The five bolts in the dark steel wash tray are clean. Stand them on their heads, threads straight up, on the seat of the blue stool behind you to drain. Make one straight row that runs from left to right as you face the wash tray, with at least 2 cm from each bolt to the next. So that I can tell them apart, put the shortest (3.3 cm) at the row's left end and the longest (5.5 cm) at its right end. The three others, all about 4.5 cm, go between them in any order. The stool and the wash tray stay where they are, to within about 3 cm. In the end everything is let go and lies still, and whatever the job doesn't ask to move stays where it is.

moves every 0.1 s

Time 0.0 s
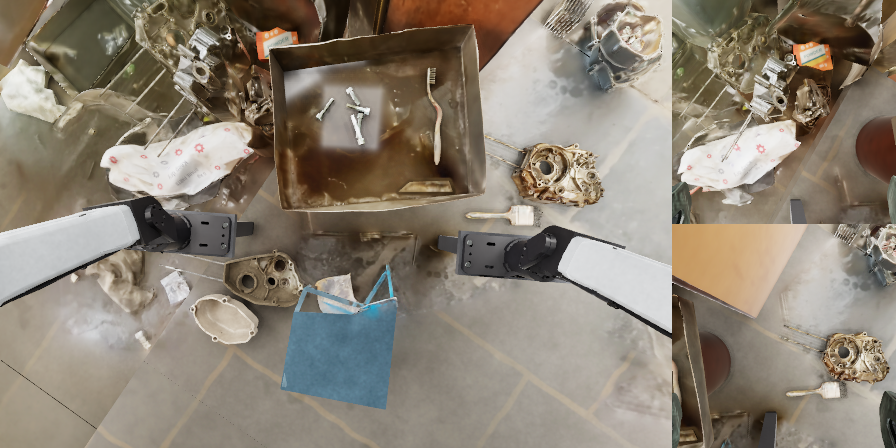C592 R592563303504590544600499492098 L415562316501588547600501495098

L503493500500500500460
L507486499500500500460
L520486499499503501460
L531487500500506503469
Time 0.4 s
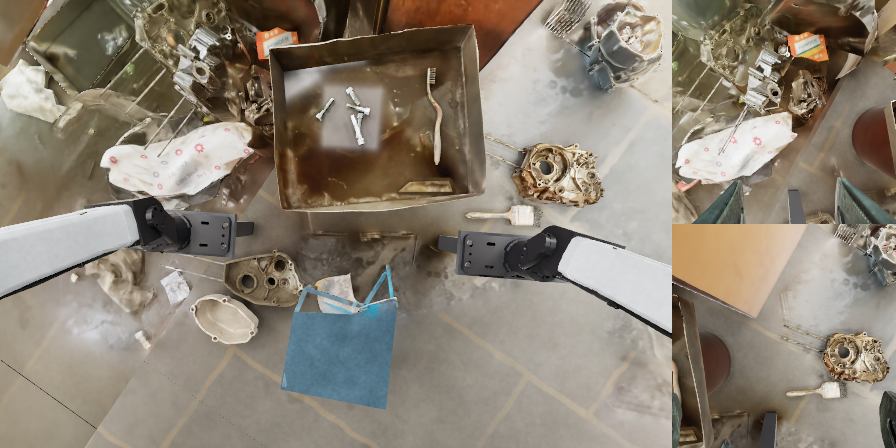C592 R592563303504590544600499492098 L420562314503590543600501491039

L537497499498508504482
L536504499496508505500
L533510498495508506500
L532514498494508506500
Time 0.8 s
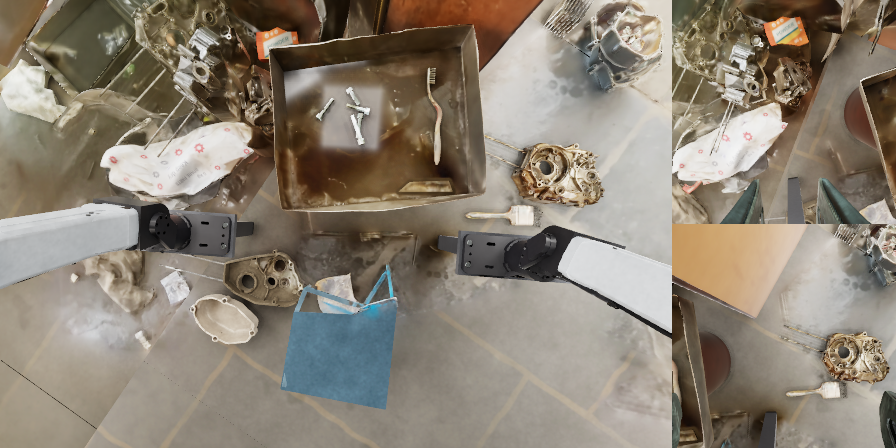C592 R592563303504590544600499492098 L434564313505593537597505476028

L531518497494508506500
L531523496492508506500
L530526496492509507500
L531526497492509507500
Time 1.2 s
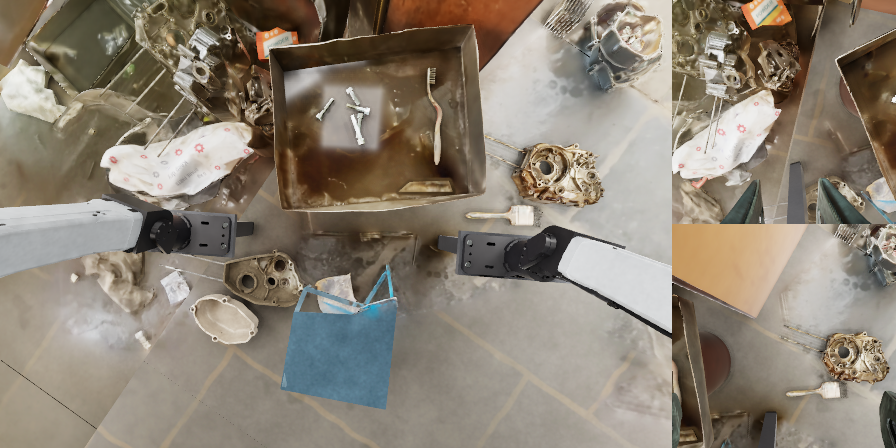C592 R592563303504590544600499492098 L446572311503596527592508463028

L531526497493510506500
L531526498493510506500
L531527498493510506500
L532527499493510506500
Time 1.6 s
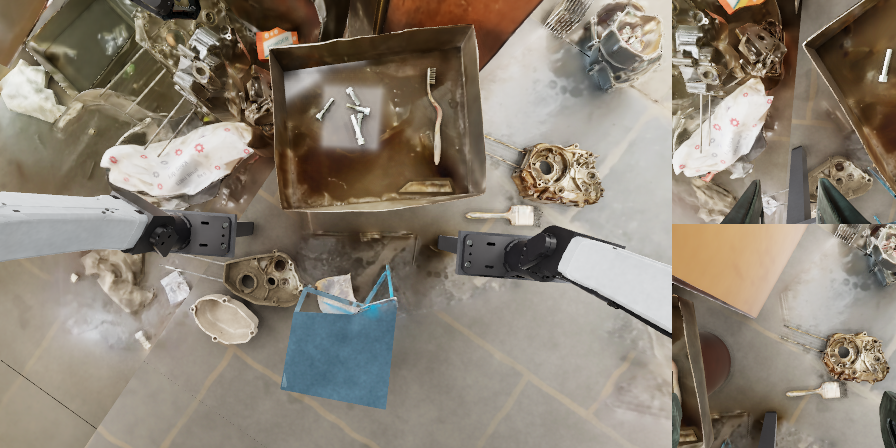C592 R592563303504590544600499492098 L455580309500598519587510451028

L531528499493511505500
L531529498493511505500
L531530497493511505500
L531530497492512505500
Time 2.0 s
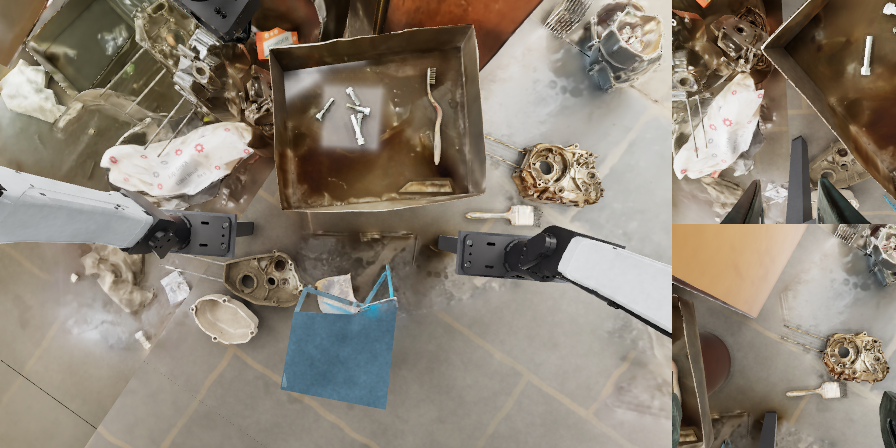C592 R592563303504590544600499492098 L467591308494599509578510439028

L531531497492513505500
L532531498492514504500
L533529498492514503500
L534527499493514503500
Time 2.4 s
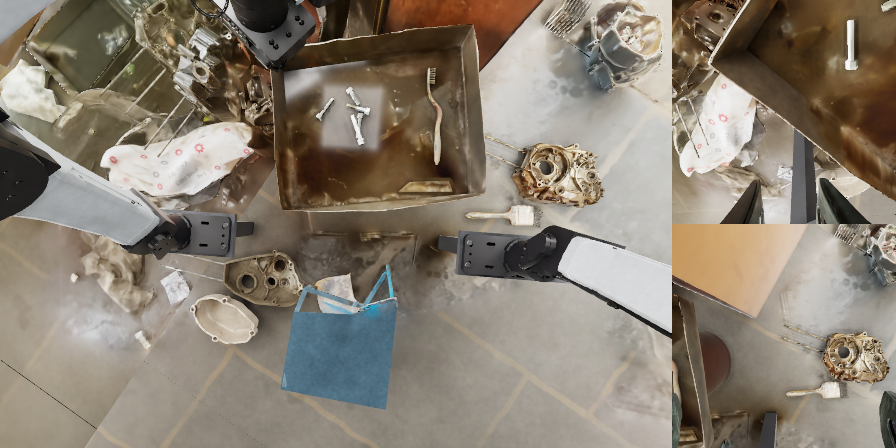C592 R592563303504590544600499492098 L475603306485599499568510428028

L536526501493515501500
L536526501493515500500
L527516502496511498500
L524515501496510498500
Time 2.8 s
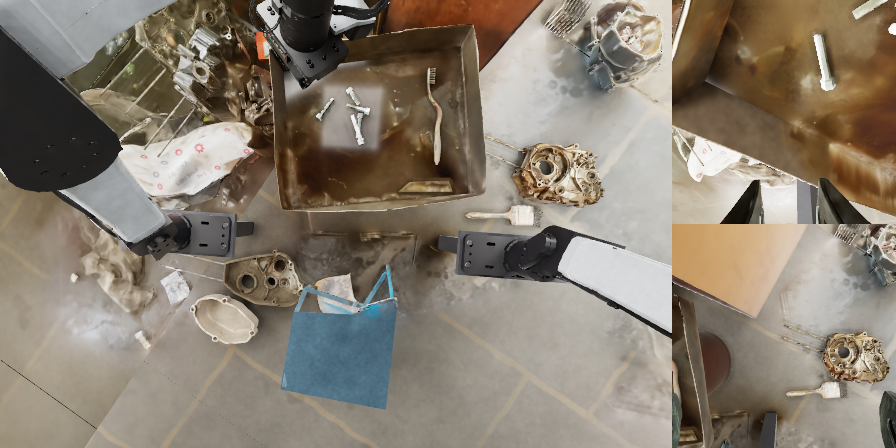C592 R592563303504590544600499492098 L482612305479598493558507419028

L524514502496509498500
L524517502496509498500
L519513501497507498500
L516509502498505497500
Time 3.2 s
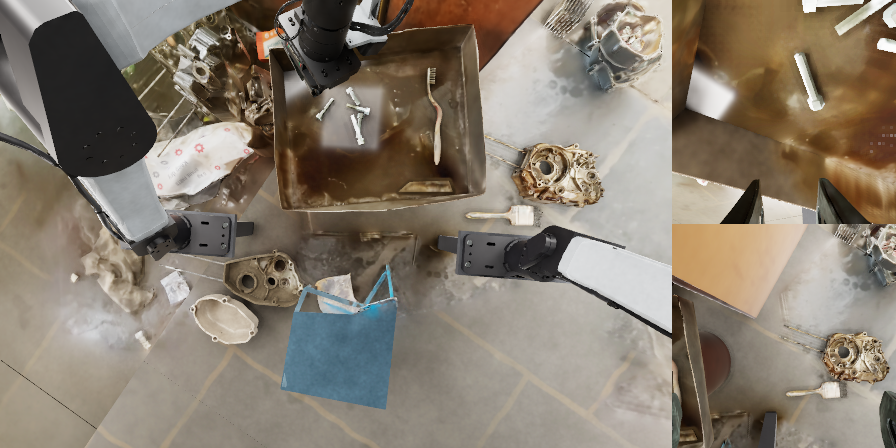C592 R592563303504590544600499492098 L485618304476597490553504415028

L516507503500503496500
L516509503500503496500
L514509502500502496500
L512509501499502497500
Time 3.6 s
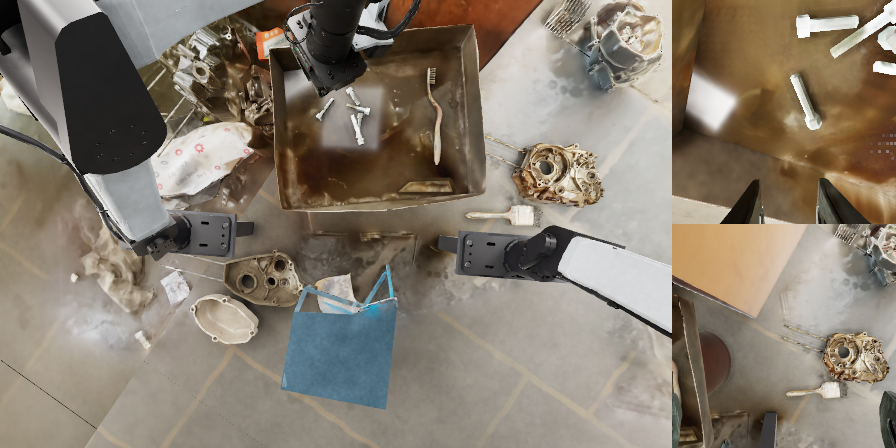C592 R592563303504590544600499492098 L488621305478597492552504414028

L510509499499502497500
L509511498498502498500
L508511497498502499500
L506510496497502500500
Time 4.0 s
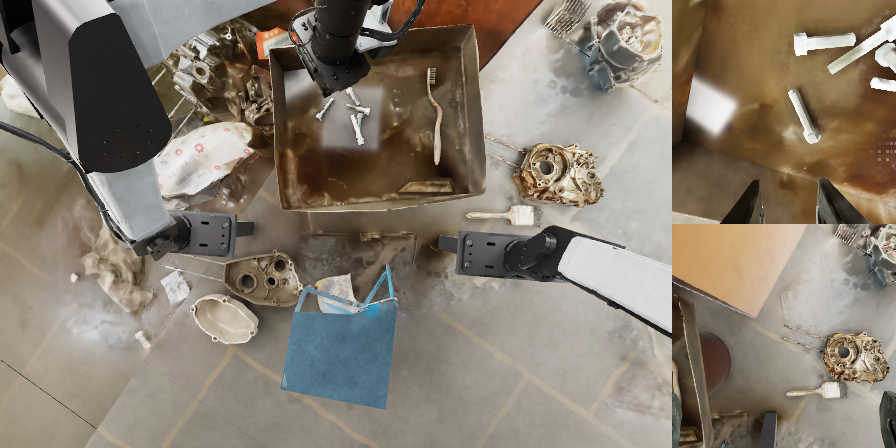C592 R592563303504590544600499492098 L489623306479597492551504414028

L505508497
L505505497
L505504498
L505504498
L505504498
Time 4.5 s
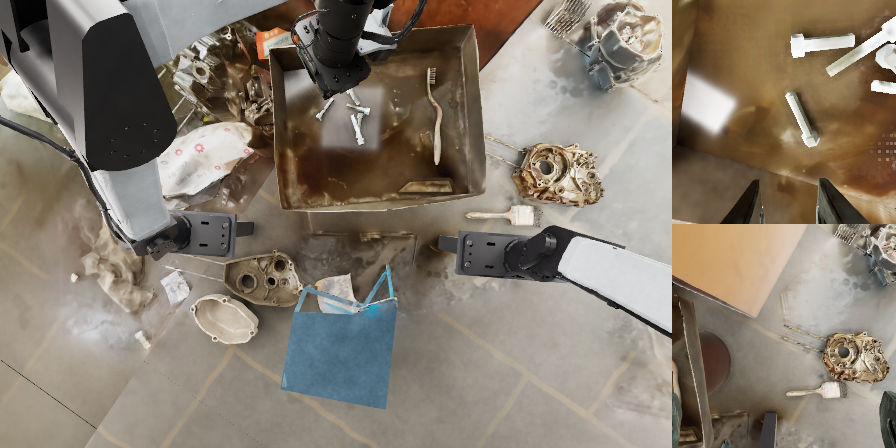C592 R592563303504590544600499492098 L490624305478597491551504414028

L505503498
L504501499
L503500500
L502499501
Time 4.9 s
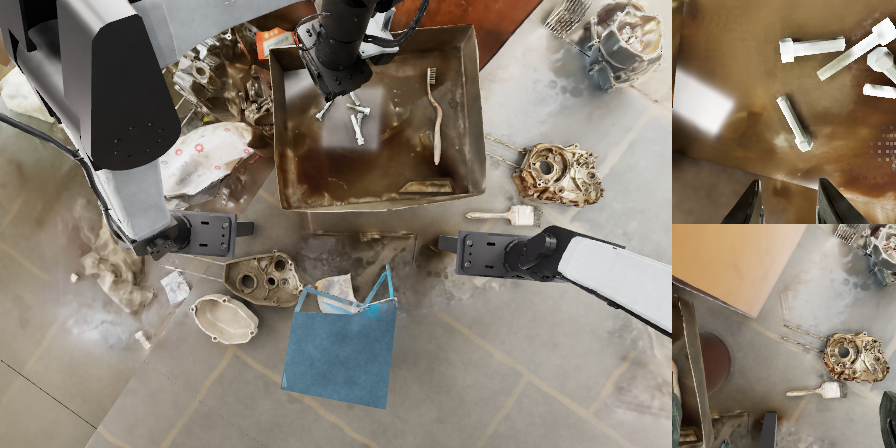C592 R592563303504590544600499492098 L490625304479597490550502413028

hold
hold
hold
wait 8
L499508500501499499500
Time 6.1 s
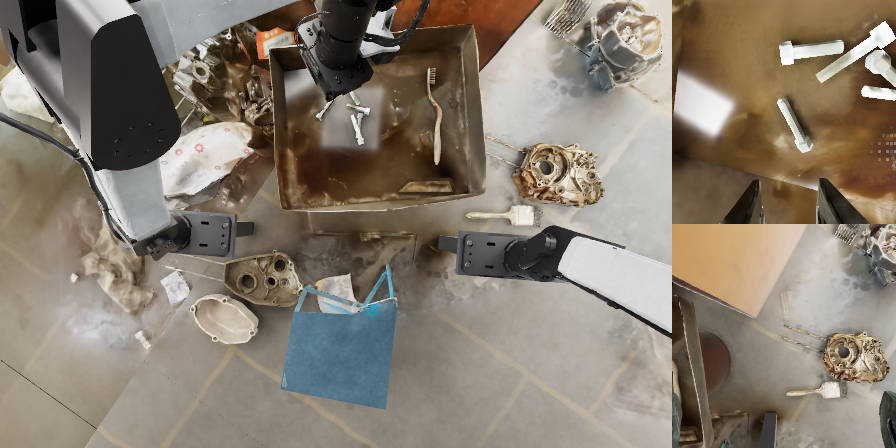C592 R592563303504590544600499492098 L491625305480598491550502413028

L499517499
L495524494500499500500
L490526490498498502500
L489519490497498502500
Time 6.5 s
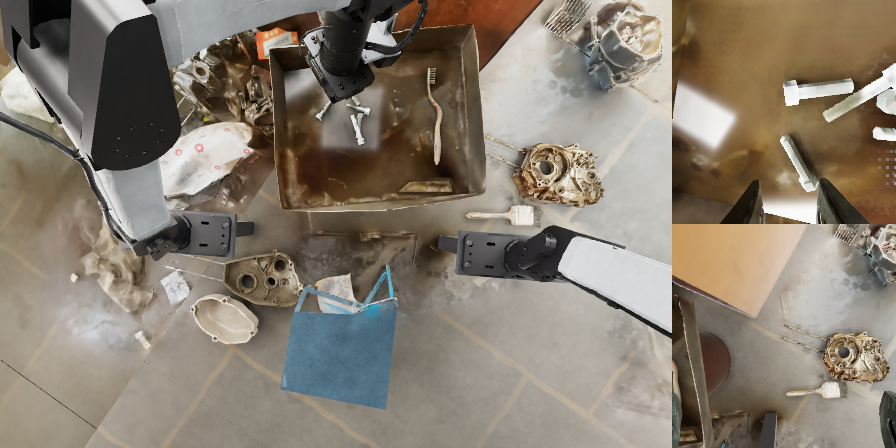C592 R592563303504590544600499492098 L493631306484598494550503413028

L491511490497498502500
L491506491498499502500
L492510492497499504500
L492514493496499505500
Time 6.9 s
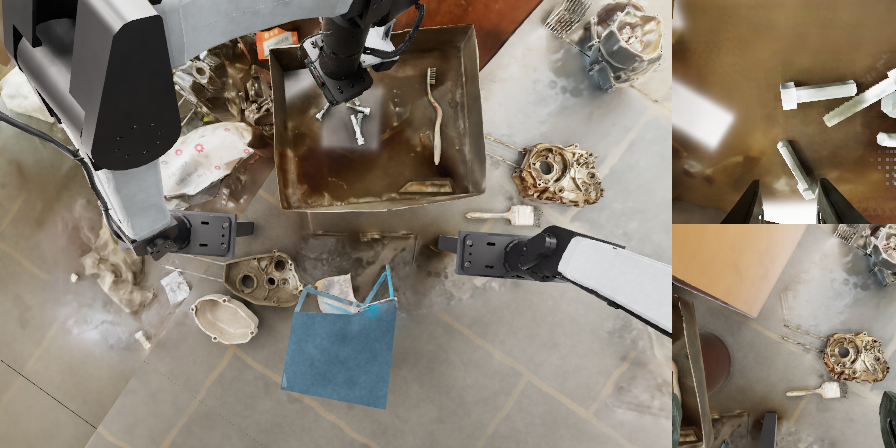C592 R592563303504590544600499492098 L492633306483598493550502413028

L492517493496498505500
L493516494496498505500
L494512495497498504500
L496511496497499503500
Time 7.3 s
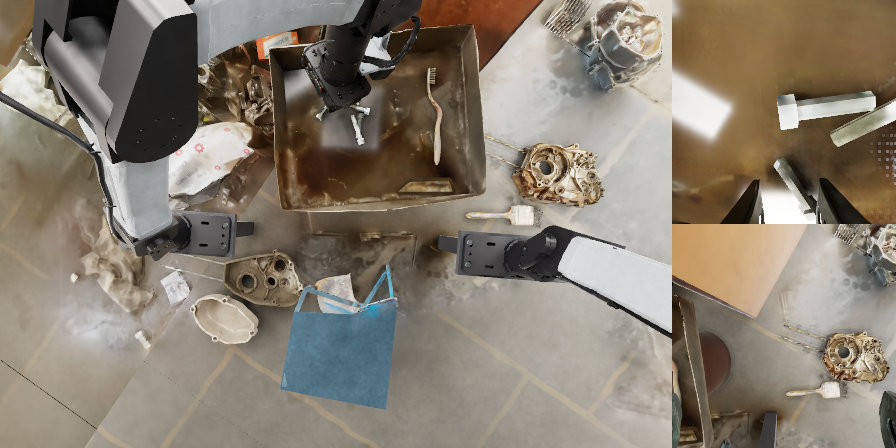C592 R592563303504590544600499492098 L491637305479597489550501413028

L497510496498499503500
L497509497498499503500
L498505498
L498505498
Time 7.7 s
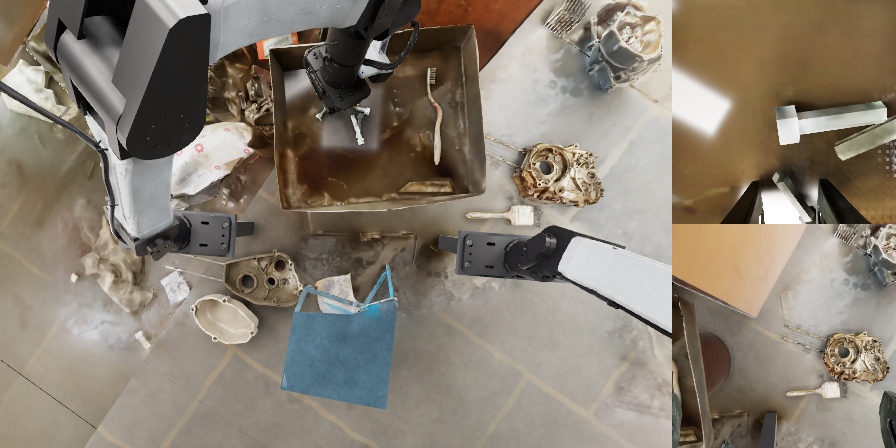C592 R592563303504590544600499492098 L491639304478597488550501413028

L498505498
L498505497
L497505497
L497505497
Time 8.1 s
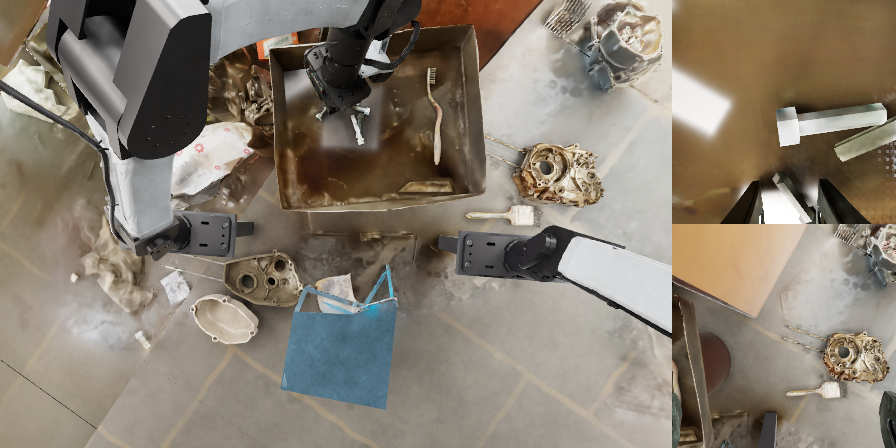C592 R592563303504590544600499492098 L491639304478597488550501413028

L497505497499499501472
L497504497499499501472
L496504498499499502492
L496504499500499502492
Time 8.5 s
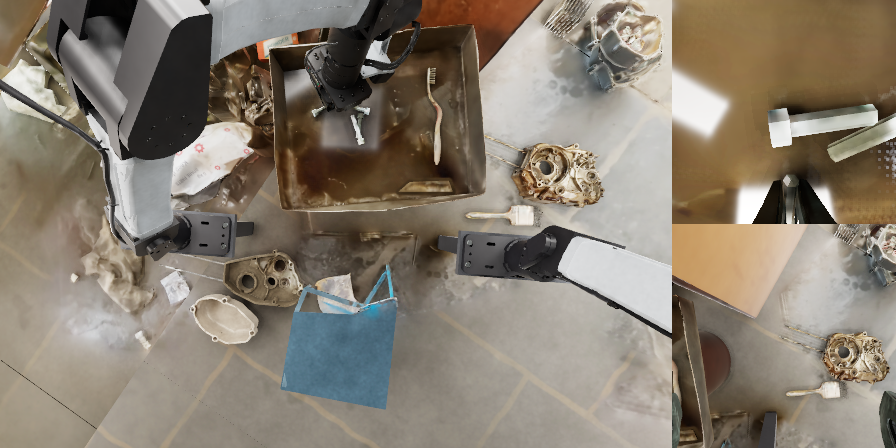C592 R592563303504590544600499492098 L491639304478597487550500414008

L496504499500499502492
L496504499
L496504499
L496504499
L496504499
L496504499
L496504499
L496504499
L496504499
L496504499
L496504499
L496504498
L496504498
L496504499
L498490500502500498492
L501475502505500495492
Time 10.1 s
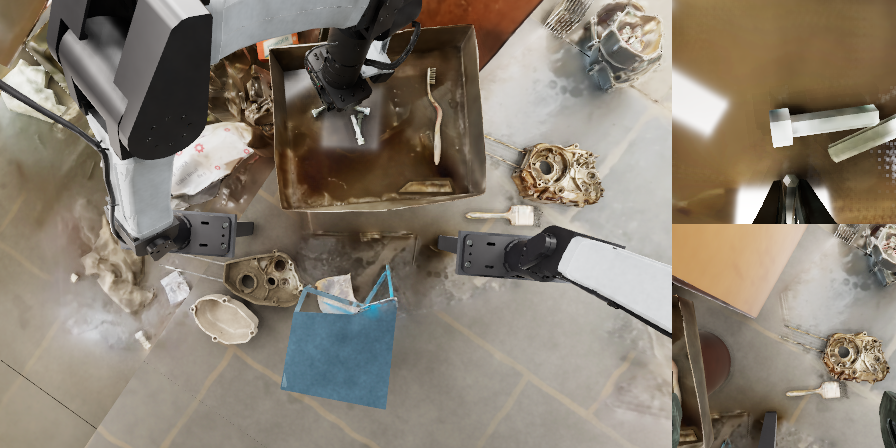C592 R592563303504590544600499492098 L491639304479597488551500414008

L501462498504500495492
L501448495504501494492
L505436484502506489492
L511430475500510482492
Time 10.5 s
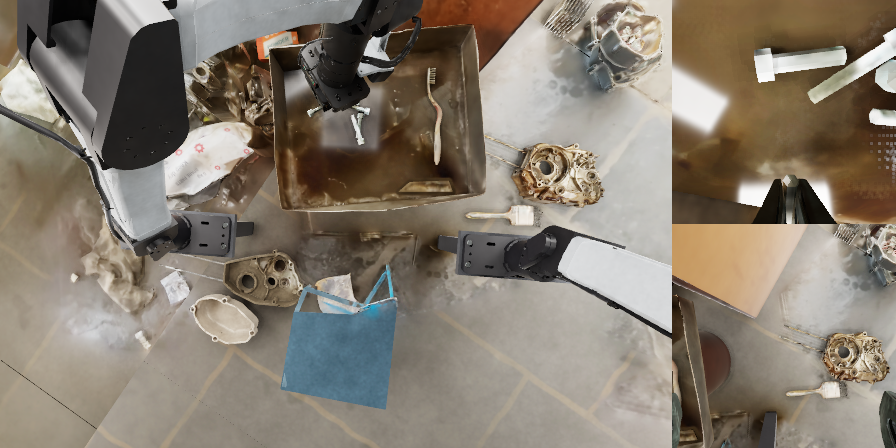C592 R592563303504590544600499492098 L490633302478597487551500414008

L513437466497514479492
L509450458494516479492
L506463454492518481492
L506469452491518481492
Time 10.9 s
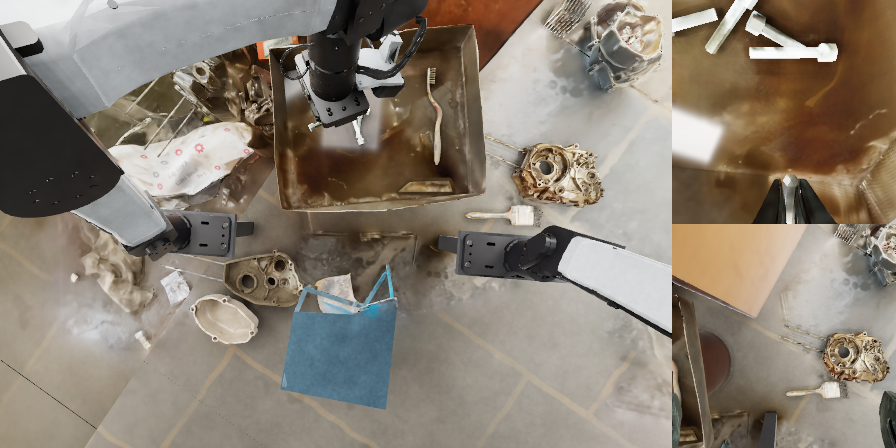C592 R592563303504590544600499492098 L493619289493598483536487408008

L509471452491518479492
L509471452492518478492
L508473451491518477492
L508475450491518477492
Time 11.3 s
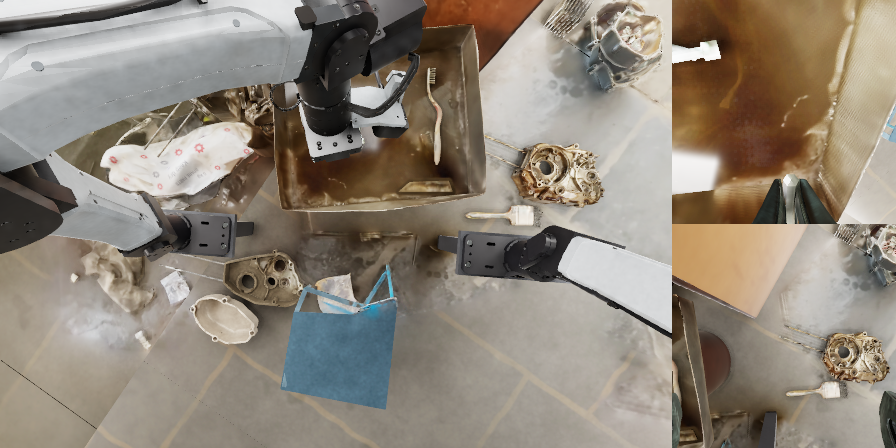C592 R592563303504590544600499492098 L495616275505597475518474405008

L507478449491518478492
L507479449491518478492
L506480449490518478492
L506481449490517478492
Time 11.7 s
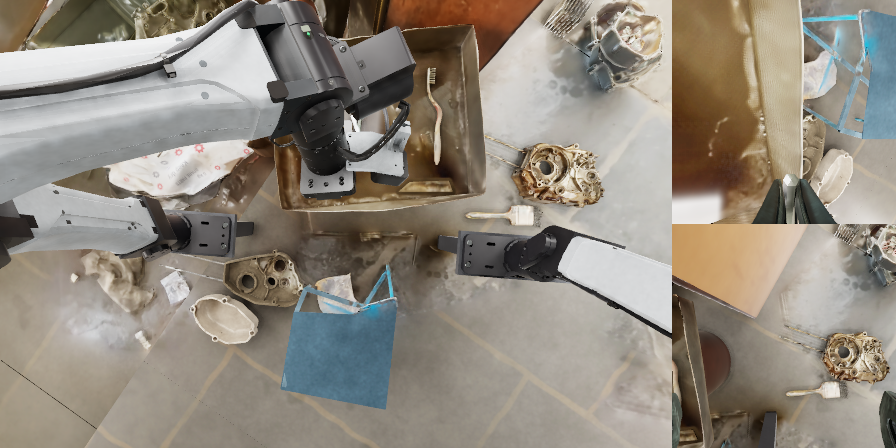C592 R592563303504590544600499492098 L497616260516592465497465407008

L506483448490518478492
L505483448489518478492
L504484448489517479492
L503485449489517479492
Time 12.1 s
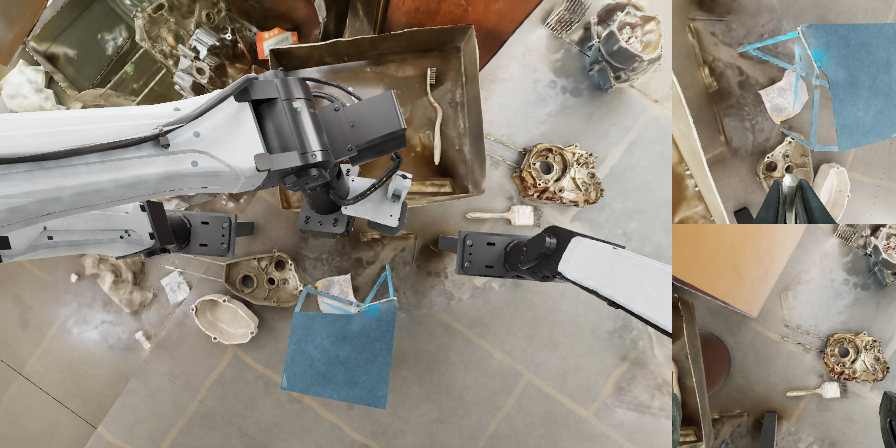C592 R592563303504590544600499492098 L499617245524585453475459412008

L502485449489517479492
L502486450488517479492
L501487450488518480492
L500488450488518480492
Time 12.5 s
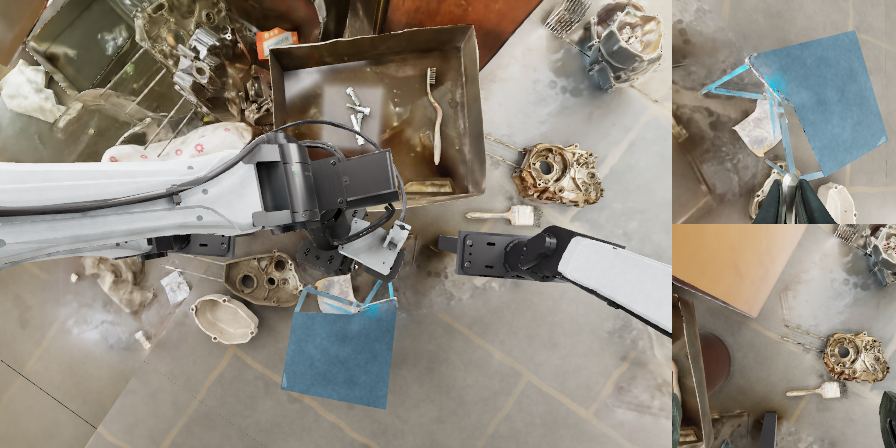C592 R592563303504590544600499492098 L501619231528577443457457421008

L500489450488518480492
L498490451488517481492
L497493452488517483492
L496497453488517485492
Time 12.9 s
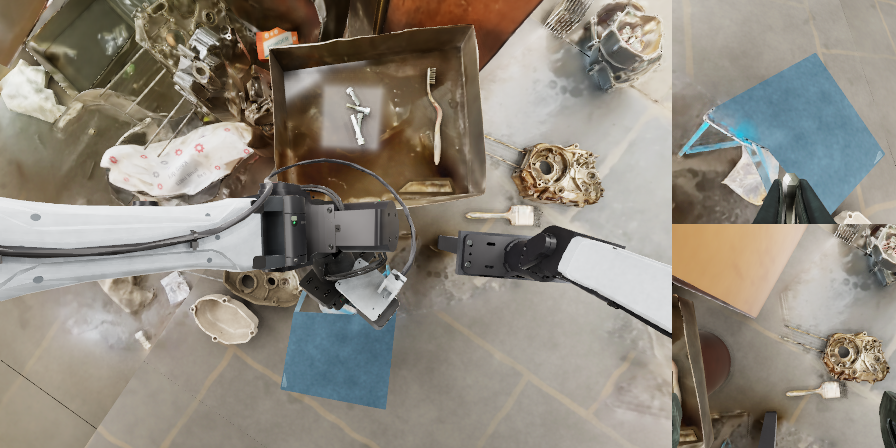C592 R592563303504590544600499492098 L504621214532564430433464436008

L495501454488517487492
L494503455488517488492
L494504456488517488492
L493505457488517488492
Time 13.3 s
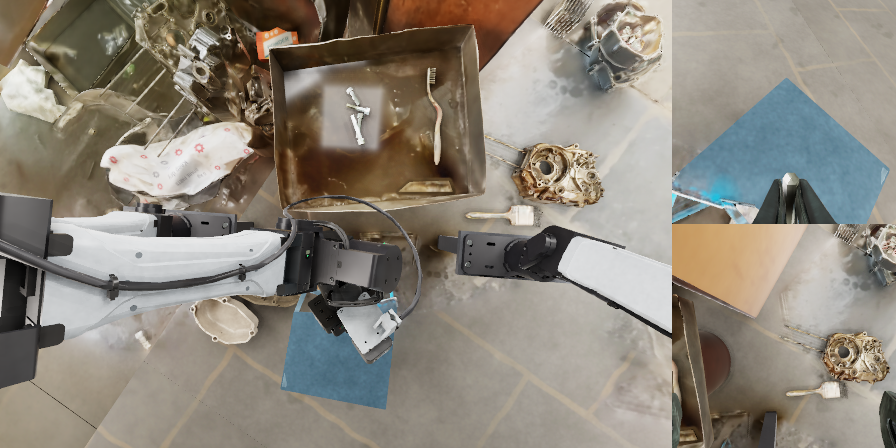C592 R592563303504590544600499492098 L505625200529552419417471452008

L493507458488517489492
L492509459489517489492
L492510461489517489492
L493511462489517488492
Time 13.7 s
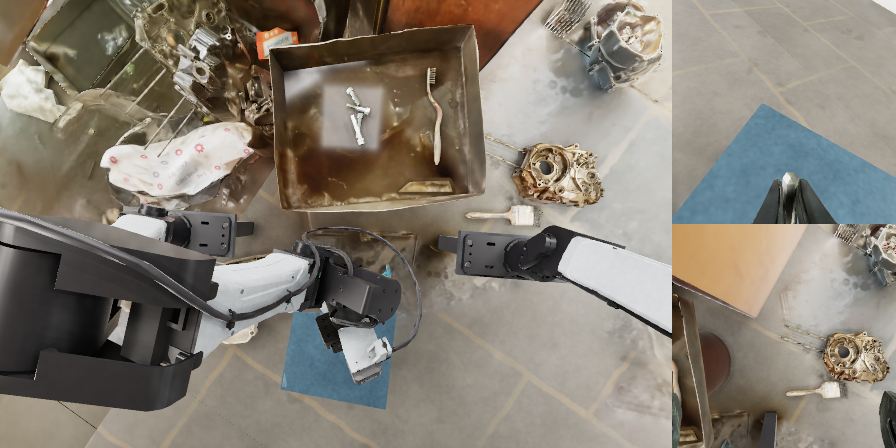C592 R592563303504590544600499492098 L505633187521540411407480469008

L496511464489518487492
L500511464490518486492
L504509466489518484492
L504510468489518482492
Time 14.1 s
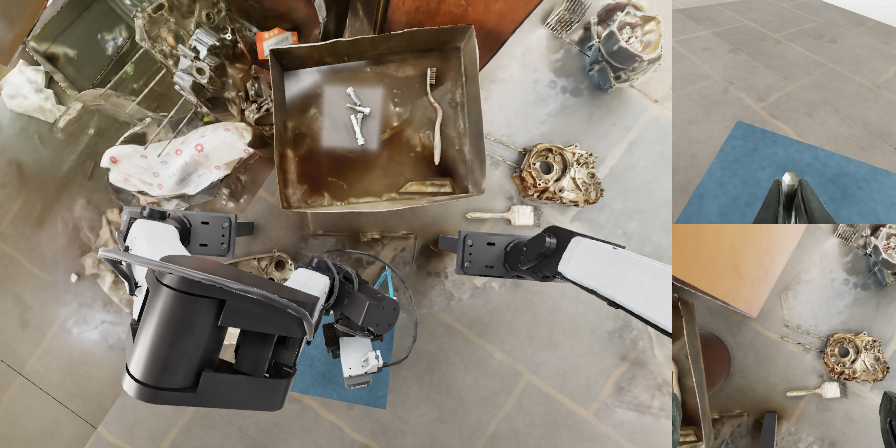C592 R592563303504590544600499492098 L504644176510530405402488485008

L503515474489517483492
L502515479491516484492
L501507485493513487492
L502501489494509489492
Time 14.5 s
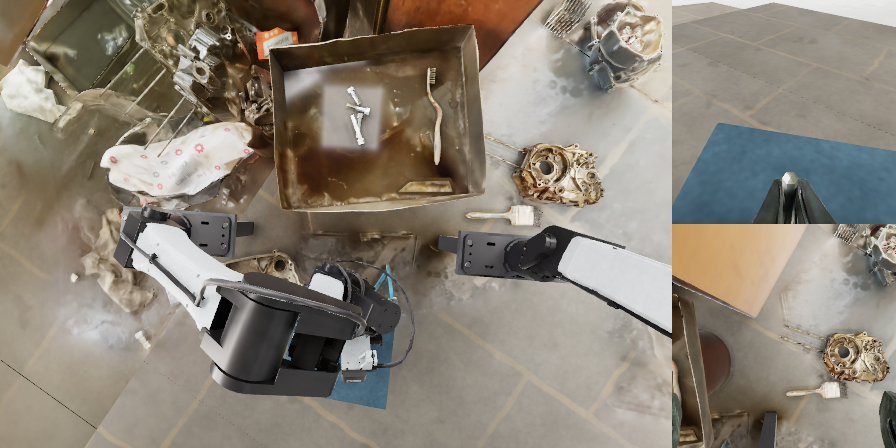C592 R592563303504590544600499492098 L503654170502524403400496497008

L505498491494506490492
L505497493496505492492
L504498495497504495492
L505495495497504495492
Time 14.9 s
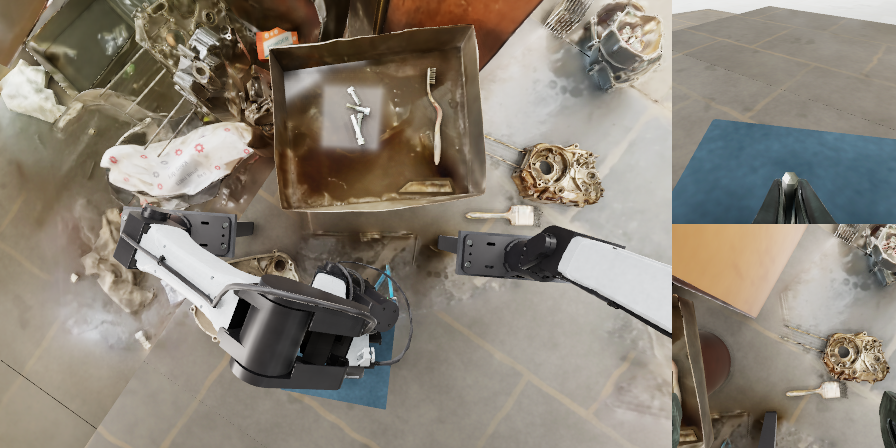C592 R592563303504590544600499492098 L503659170500523403400498499008

L505496495497504495492
L504495495497504495492
L505493495497503495492
L505493495497503495492
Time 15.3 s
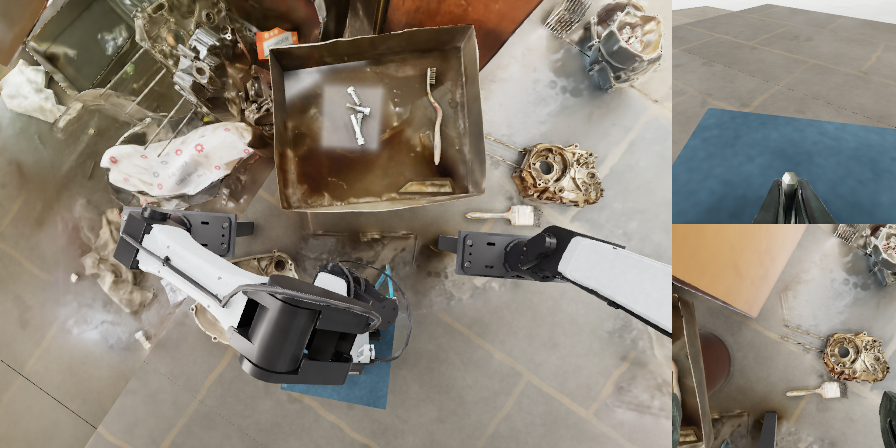C592 R592563303504590544600499492098 L503661170500523403400497500008

L506494495497503495492
L505495496498503496492
L505495497499502497492
L504495497499501497492
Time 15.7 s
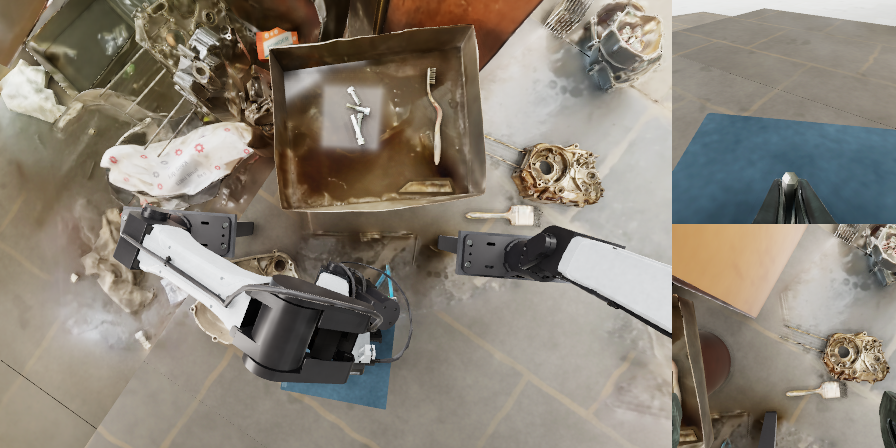C592 R592563303504590544600499492098 L503661169498521402400498501008

L504495498499501497492
L504495498499501497492
L504495498499501497492
L504495498500501497492
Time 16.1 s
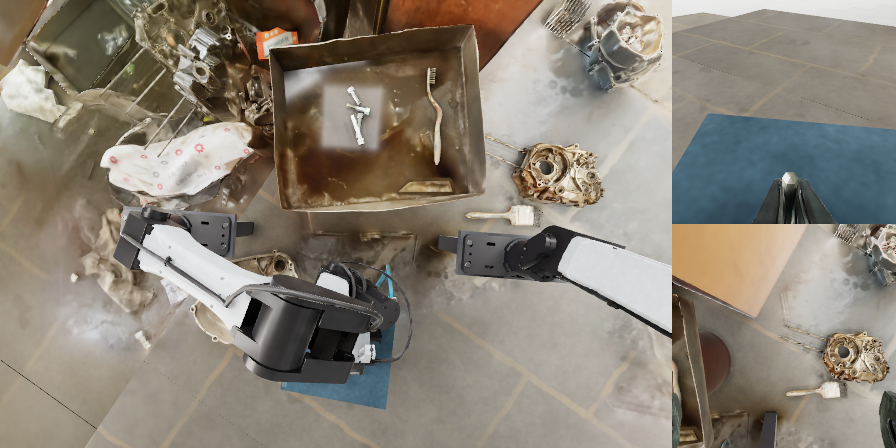C592 R592563303504590544600499492098 L503661169498521402400499502008

L504495498500501497492
L504495498500501497492
L504495498
L503495499
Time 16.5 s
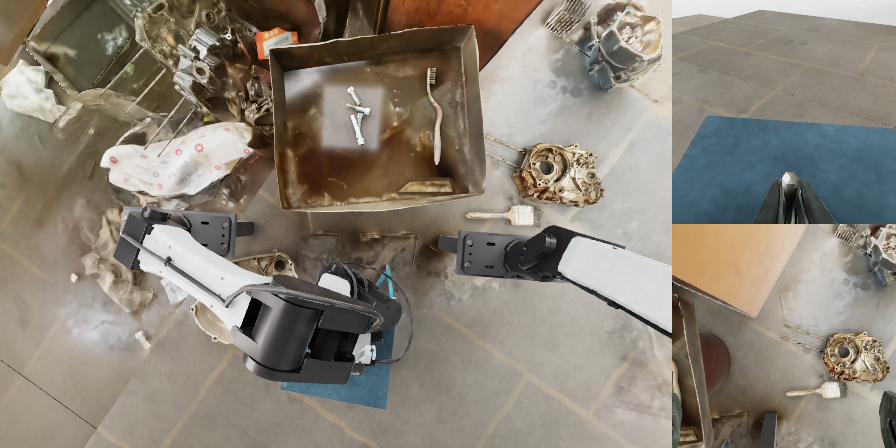C592 R592563303504590544600499492098 L504661169497521402400500503008

L503495499
L503496499
L503496499
L503496499
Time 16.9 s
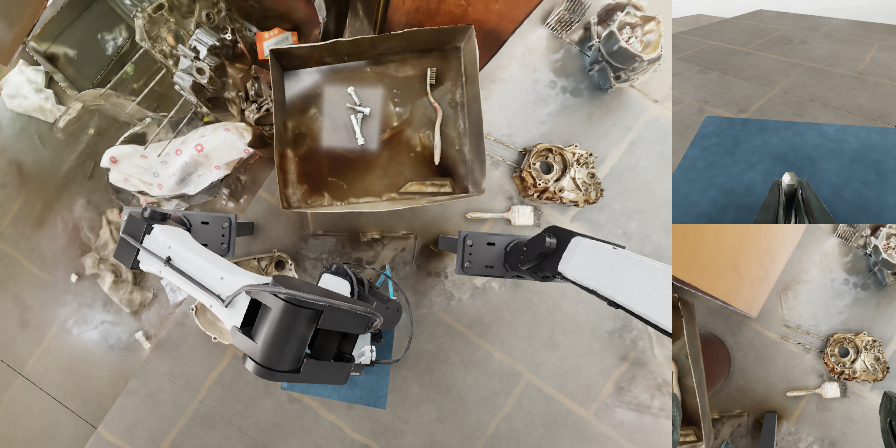C592 R592563303504590544600499492098 L504661169497521402400500503008

L503496499
L503496500
L502496500
L501496500
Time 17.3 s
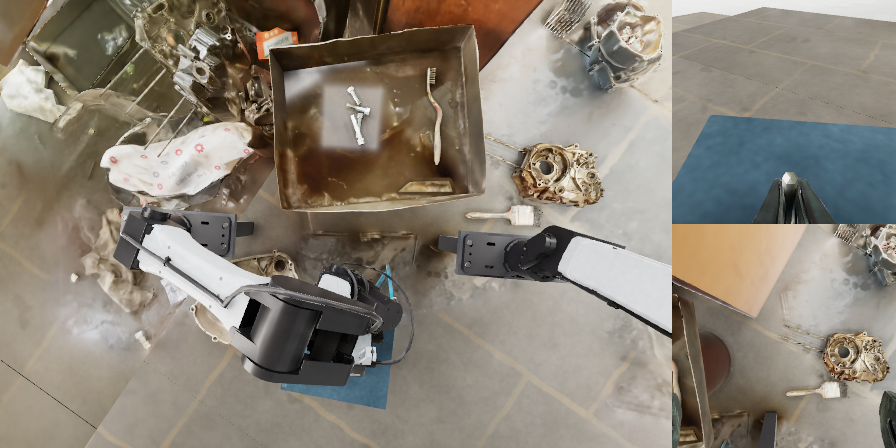C592 R592563303504590544600499492098 L504661169498522402400500502008

L500496500
L500496500
L499497500
L499497500
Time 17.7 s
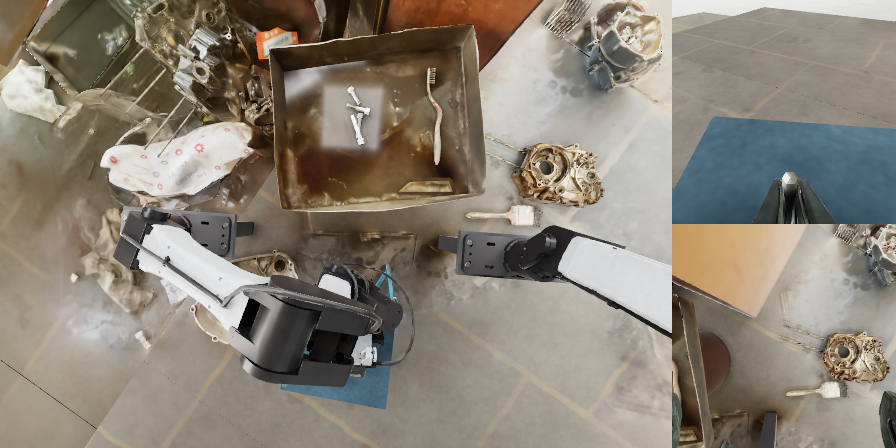C592 R592563303504590544600499492098 L505661168498522402400501502008

L499498500
L499498500
hold
hold
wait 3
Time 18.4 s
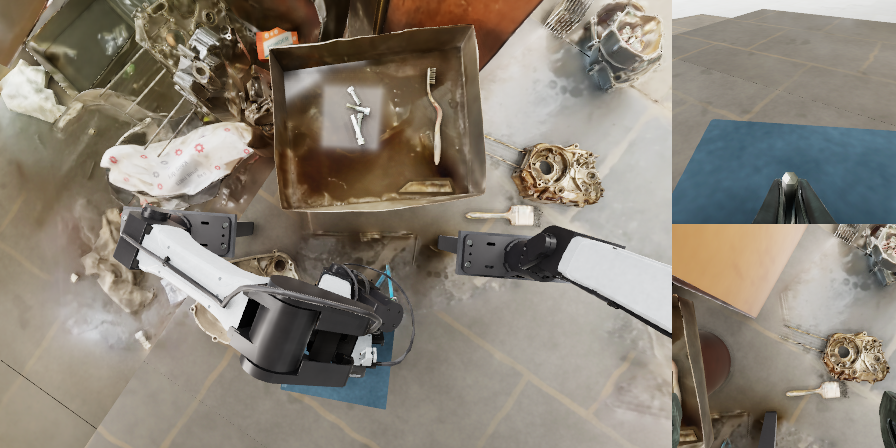C592 R592563303504590544600499492098 L504661168497521402400501503008

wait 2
L499503501
L498506502500500501492
L498506502
L497506502
L497507501
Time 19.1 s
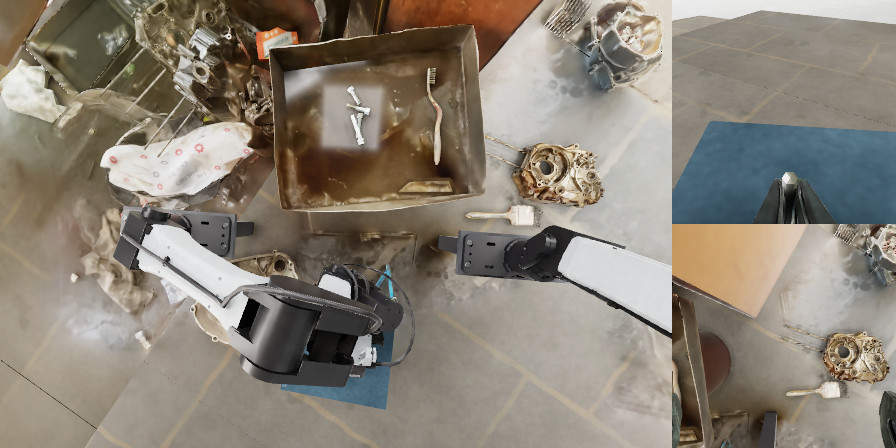C592 R592563303504590544600499492098 L504660168497521402400501503008

L497507501
L497507502
L497507502
L497507501
L497507502
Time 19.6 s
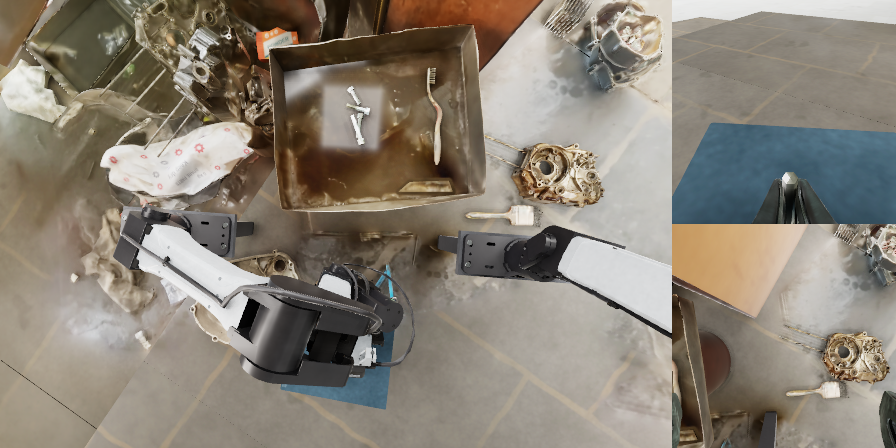C592 R592563303504590544600499492098 L504660168497520402400502503008

L497507501
L497507501
L497506501
L499504501
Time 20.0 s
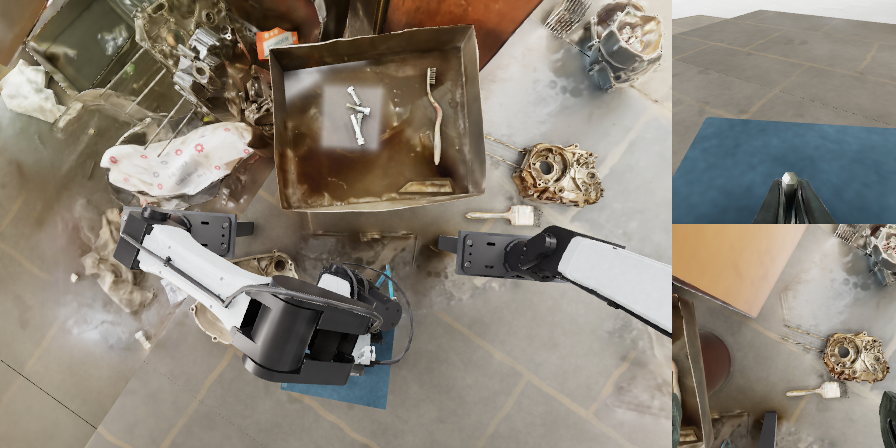C592 R592563303504590544600499492098 L503661169497521402400501504008

L500502500
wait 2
L500501500500499501527
L500501500500499500527
L500501500500499501518
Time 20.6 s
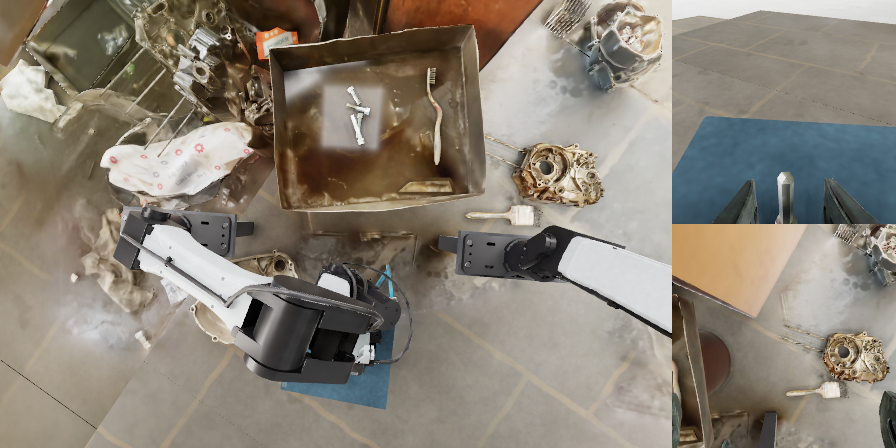C592 R592563303504590544600499492098 L503662169497520402400501504034

hold
hold
hold
R494498499500500500460 L501500505501498501500
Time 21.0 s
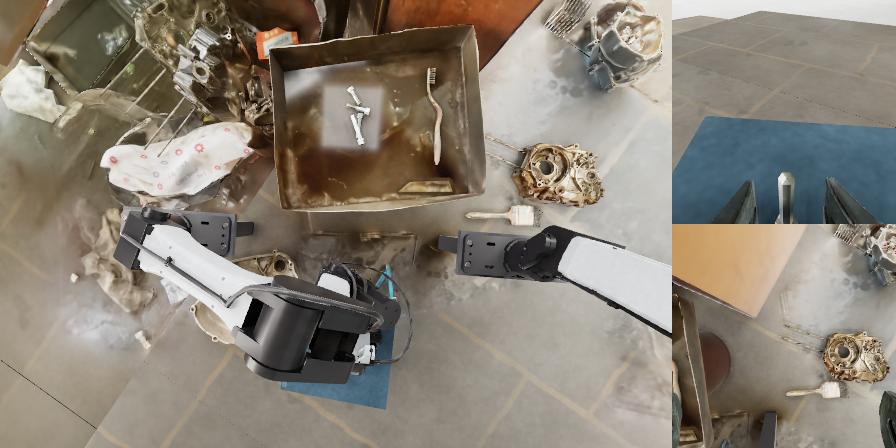C592 R592563303504590544600499492098 L503662169497520402400500503035

R487496498500500500460 L501500509501497501500
R475502496498499500460 L501497515501496502500
R467507495497499500468 L502493518501495502500
R464513492494499500481 L504479521501494500500
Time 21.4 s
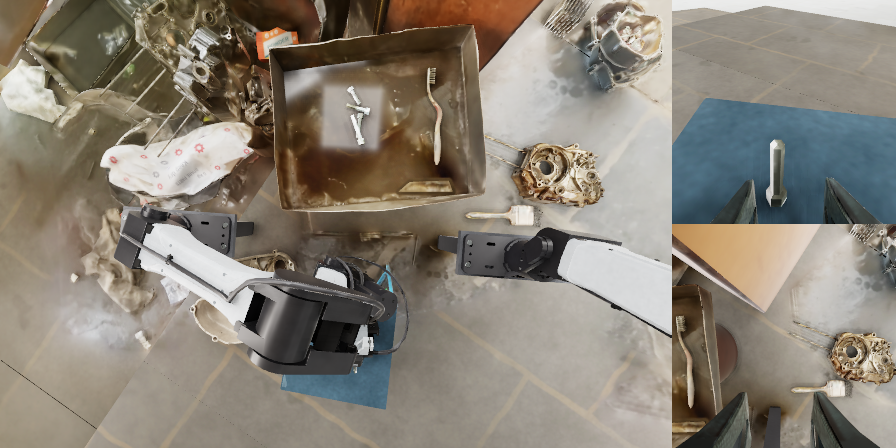C592 R584564303502591542600499498032 L502663172499522402400496500035

R465518490492500499500 L506464522500493497500
R467521491491500499500 L506449515499495495500
R469523491491501499500 L503444509499497494500
R472523493491501499500 L495446502500500495500
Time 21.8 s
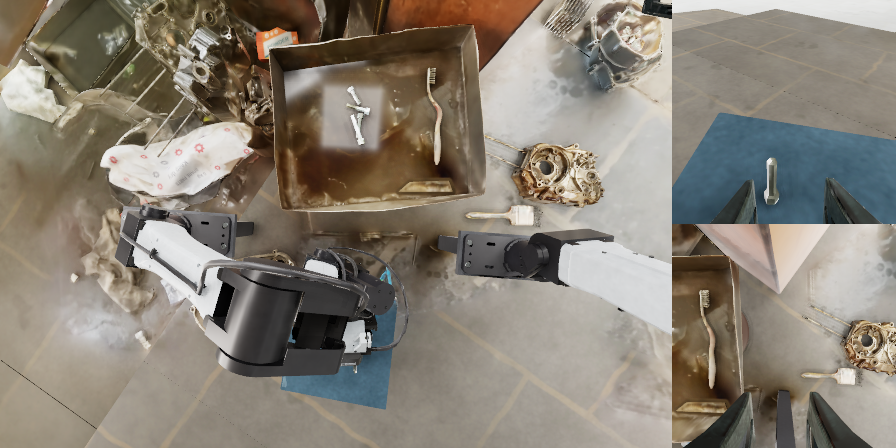C592 R570570300499594534600499505028 L501651178503522403400495495035

R475523494491501499500 L490449499501501496500
R479521495492502498500 L489454497501501495500
R479521495493501498500 L488454495501502493500
R479521496493501498500 L484455493502502494500
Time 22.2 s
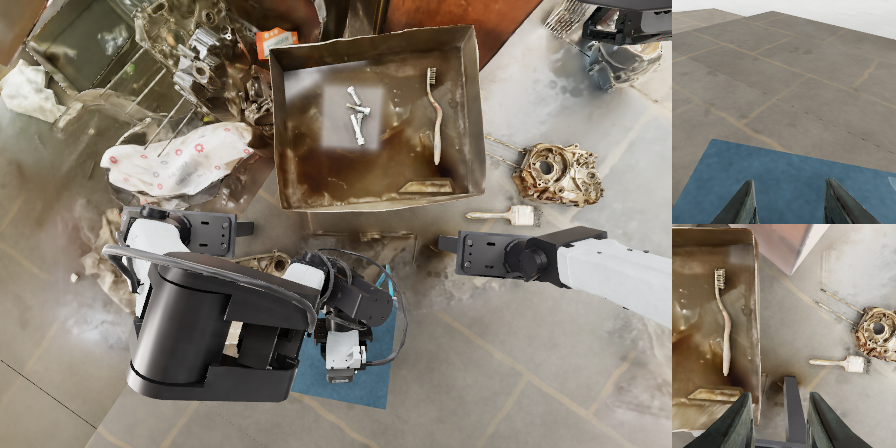C592 R561576298500597526600498509028 L497638178502524403400493496035

R480520497493500499500 L485457493501502494500
R479520498493500499500 L485456493501502493500
R477521497493500499500 L482458493502502494500
R478520497494500499500 L482460493502502494500
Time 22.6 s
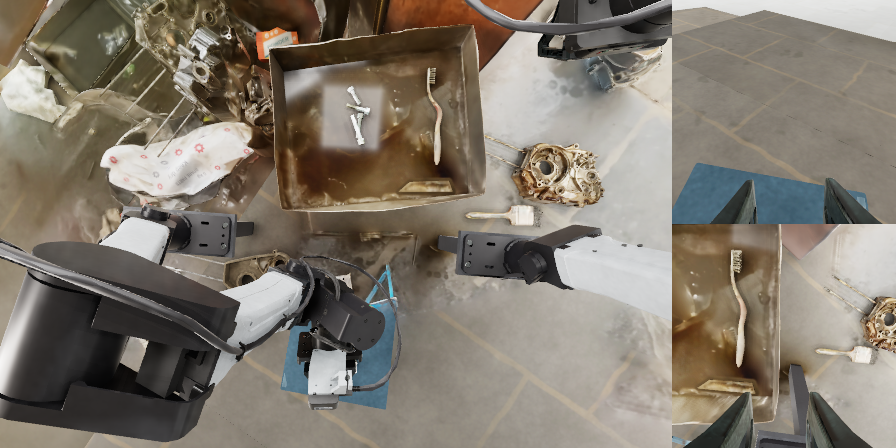C592 R553582297500598519599498512028 L491626175500526403400494499035

R477521497494500499500 L483458493501502493500
R476521496493499499500 L482458493501502494500
R478520496493499499500 L482461493501502495500
R477522496493499500500 L481460493501502494500
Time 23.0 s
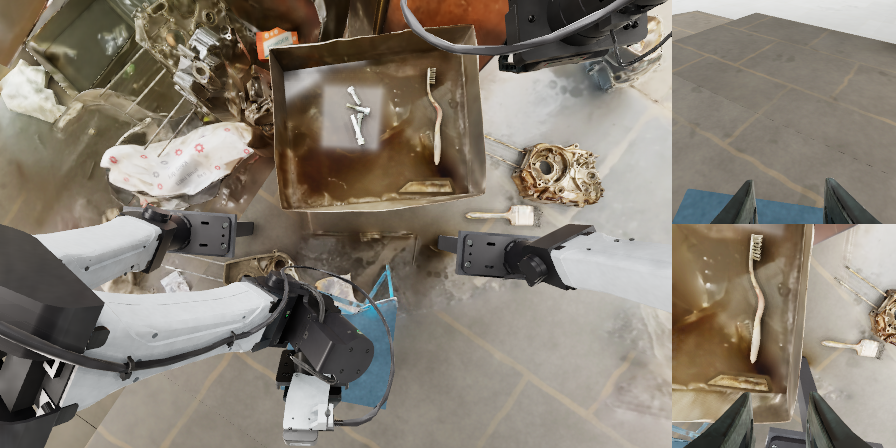C592 R546587297501599513599497516028 L485614173497528404400496502035

R475522496493499500500 L479461493502502496500
R476521495492499500500 L481462494502501495500
R475522494492499500500 L482459493501501495500
R474522495492498501500 L483457492501501495500
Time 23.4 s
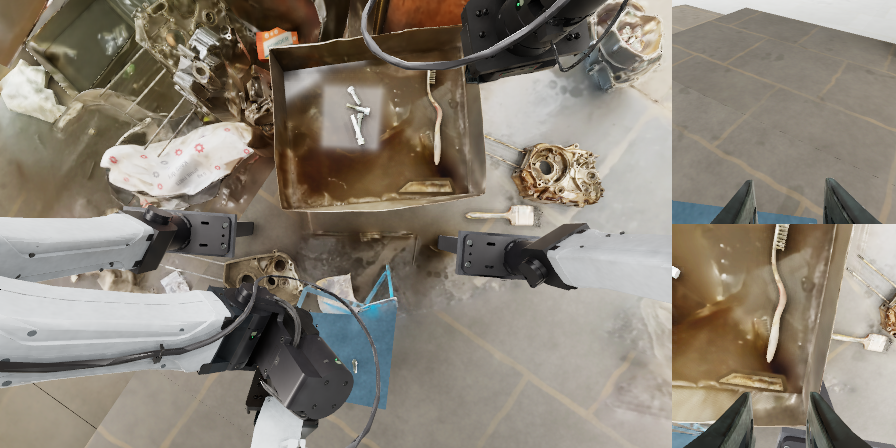C592 R540593296502600507598497519028 L478606171495531405400495504035

R475520495493498501500 L485457491500501494500
R475521494492498501500 L487452489499501493500
R474521494493498501500 L486450489499501493500
R474519495493499501500 L487452489499501494500
